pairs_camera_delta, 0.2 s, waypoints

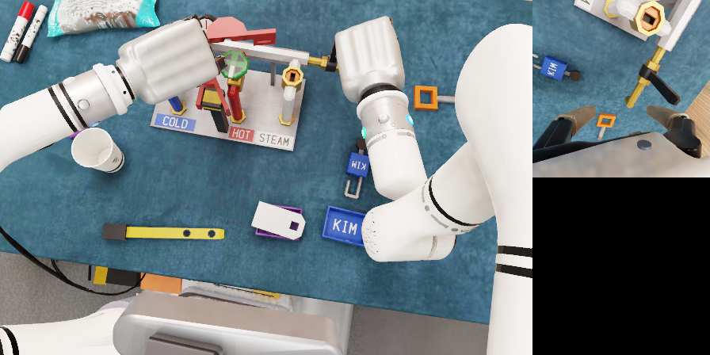R 141 -169 608, 10 -1 99, -25 -97 2, 56, tips -3 60 127, -3 136 134, -9 86 77, -27 85 72, -46 91 69. L -101 -164 574, 10 -26 96, 93 -33 -18, 11, tips -2 78 132, 0 115 139, 10 86 85, 28 87 81, 46 93 78. Camera 755, -1 -22 -97

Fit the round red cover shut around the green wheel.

R: position x=-2 y=+0 z=+0 rotation rx=+0.2 ry=-0.2 rz=-0.1 grip=+7 thumb thumb_x=+0 thumb_y=+0 thumb_z=+0 index index_x=+0 index_y=-1 index_z=+0 | L: position x=+3 y=-4 z=+18 rotation rx=-7.9 ry=-0.1 rz=-5.7 grip=-11 thumb thumb_x=+0 thumb_y=+0 thumb_z=+0 index index_x=+0 index_y=+0 index_z=+0
